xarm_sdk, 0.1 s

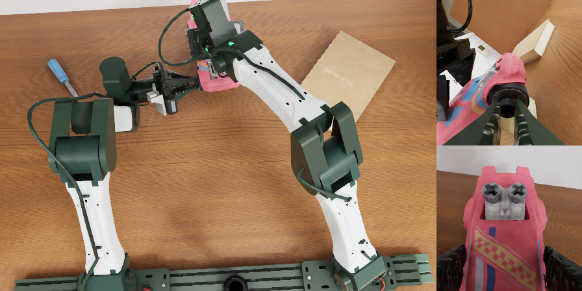R 557 21 149, 71 9 -70, 13 -99 1, 80. L 460 78 99, 14 -99 -2, -61 -7 -79, 18. Camera 16 28 886, 33 -1 -94, -5 -100 -1
right.set_servo_cartesian([556.6, 20.6, 149.3, 179.3, -45.8, 8.2])
right.set_gripper_position(728)
left.set_servo_cartesian([459.8, 78.2, 99.2, -91.5, -37.7, -171.3])
left.set_gripper_position(166)

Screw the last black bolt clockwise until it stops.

right.set_servo_cartesian([554.3, 22.5, 137.4, 179.0, -44.4, 8.7])
right.set_gripper_position(677)
left.set_servo_cartesian([460.7, 77.6, 97.4, -91.0, -3.6, -171.9])
left.set_gripper_position(124)
